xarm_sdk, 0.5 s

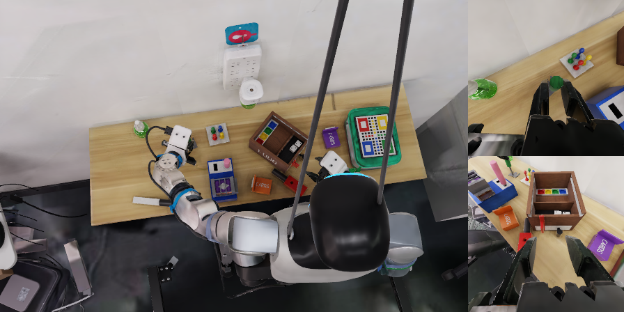R 214 -48 84, 47 64 -60, 79 -61 -2, 43. L 296 307 66, 69 -28 -66, -38 -93 0, 17. Camera -71 178 1220, 27 0 -96, 0 -100 0
right.set_servo_cartesian([214.3, -48.1, 83.8, -178.0, -52.8, 51.0])
right.set_gripper_position(455)
left.set_servo_cartesian([295.9, 307.2, 65.8, -180.0, -48.3, -22.2])
left.set_gripper_position(180)

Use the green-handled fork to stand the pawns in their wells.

right.set_servo_cartesian([214.3, -48.0, 83.8, -177.9, -52.7, 50.9])
right.set_gripper_position(466)
left.set_servo_cartesian([279.8, 234.6, 115.1, -181.1, -47.6, -30.6])
left.set_gripper_position(0)
